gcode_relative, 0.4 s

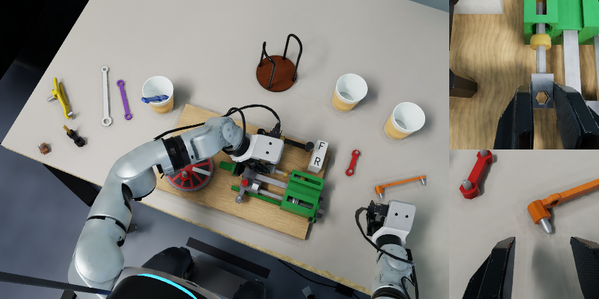R 377 -284 35, 81 20 -55, 25 -97 0, 37. L 343 -23 63, 8 -64 -76, -99 -11 -2, 16. Camera 61 -52 944, 30 14 -94, 43 -90 0

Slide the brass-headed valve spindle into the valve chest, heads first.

T1 G91 G1 X0.0 Y0.0 Z0.0 A0.0 B0.0 C0.0 S37.7
T2 G91 G1 X-0.4 Y-3.7 Z0.1 A0.0 B0.0 C0.0 S0.0
